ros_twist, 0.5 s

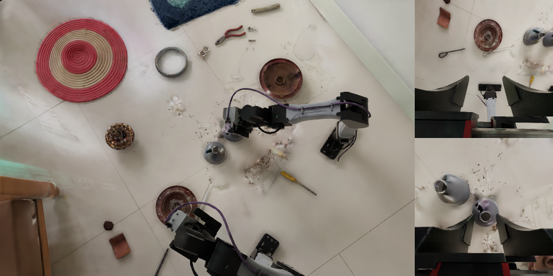R 391 -68 85, 59 36 -72, 52 -86 0, 55. L 270 354 317, 47 1 -88, 1 -100 -1, 87. Camera 298 264 1391, 12 -17 -98, -81 -59 0

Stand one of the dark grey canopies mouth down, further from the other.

right_twist: {linear: {x: 0.000, y: -0.001, z: -0.001}, angular: {x: 0.00, y: 0.01, z: 0.00}}
right_gripper: {position: 0.015}
left_twist: {linear: {x: 0.000, y: 0.000, z: 0.000}, angular: {x: 0.00, y: 0.00, z: 0.00}}
left_gripper: {position: 0.087}
